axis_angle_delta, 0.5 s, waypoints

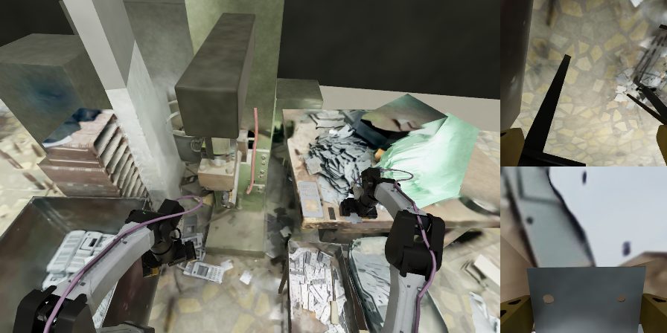R 497 -360 17, 18 3 -98, -1 -100 -3, 69. L 210 278 99, -1 0 -100, 42 -91 0, 94. Camera -50 28 822, 70 5 -72, 8 -100 1

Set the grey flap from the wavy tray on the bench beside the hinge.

right position: 0.1 0.1 -0.1; rotation: -0.88 -0.40 -0.26 0.3; gripper: 5.8
left position: 0.0 0.1 0.0; rotation: 0.10 -0.84 0.53 0.3; gripper: 9.4
